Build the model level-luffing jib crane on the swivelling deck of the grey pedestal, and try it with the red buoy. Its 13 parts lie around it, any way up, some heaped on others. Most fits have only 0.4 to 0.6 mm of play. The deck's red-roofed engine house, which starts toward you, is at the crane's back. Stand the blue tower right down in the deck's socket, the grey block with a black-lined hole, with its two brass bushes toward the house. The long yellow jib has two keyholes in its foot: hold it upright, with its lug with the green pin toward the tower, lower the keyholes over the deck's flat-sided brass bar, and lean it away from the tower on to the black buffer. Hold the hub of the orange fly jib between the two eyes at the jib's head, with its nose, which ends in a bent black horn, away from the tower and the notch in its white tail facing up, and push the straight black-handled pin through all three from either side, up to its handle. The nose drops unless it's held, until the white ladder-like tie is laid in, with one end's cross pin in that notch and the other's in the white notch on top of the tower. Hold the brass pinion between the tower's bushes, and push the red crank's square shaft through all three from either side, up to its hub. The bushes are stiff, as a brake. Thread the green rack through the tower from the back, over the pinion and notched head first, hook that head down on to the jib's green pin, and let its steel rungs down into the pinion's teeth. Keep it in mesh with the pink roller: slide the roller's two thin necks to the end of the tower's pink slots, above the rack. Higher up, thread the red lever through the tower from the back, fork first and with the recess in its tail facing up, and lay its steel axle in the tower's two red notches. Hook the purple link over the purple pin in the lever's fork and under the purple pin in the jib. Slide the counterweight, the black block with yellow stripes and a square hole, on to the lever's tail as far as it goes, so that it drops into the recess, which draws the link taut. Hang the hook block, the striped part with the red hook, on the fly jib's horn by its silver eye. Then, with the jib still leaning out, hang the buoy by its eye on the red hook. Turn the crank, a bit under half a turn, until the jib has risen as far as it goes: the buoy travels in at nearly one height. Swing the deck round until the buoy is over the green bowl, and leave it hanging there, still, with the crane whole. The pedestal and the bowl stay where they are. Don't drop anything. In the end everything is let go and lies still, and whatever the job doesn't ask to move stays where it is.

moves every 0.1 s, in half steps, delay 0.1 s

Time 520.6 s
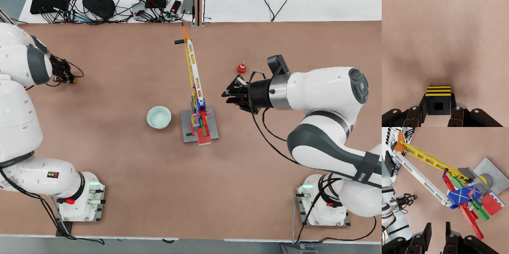C568 R519660342440572535556569453026e651606247 L327764433526597498509500600035e362630353

R553448456446514514500 L504440498
R574428434433514518500 L508408500498502500490
R593422413425508526500 L520364499498506498490
R605424399423500532500 L534326497496510500490
